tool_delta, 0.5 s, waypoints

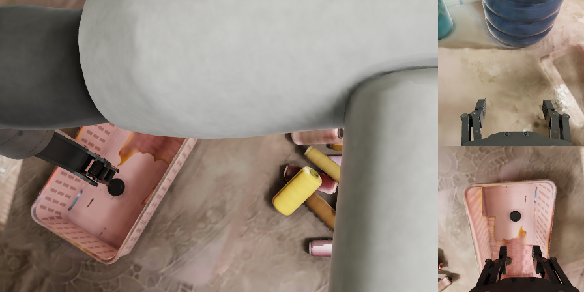R -253 599 132, 0 100 1, -85 -1 52, 33. L -587 452 197, 45 60 67, 84 -1 -55, 72. Camera 692, -19 95 23, 98 20 0

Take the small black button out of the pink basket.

R512498548501500498496
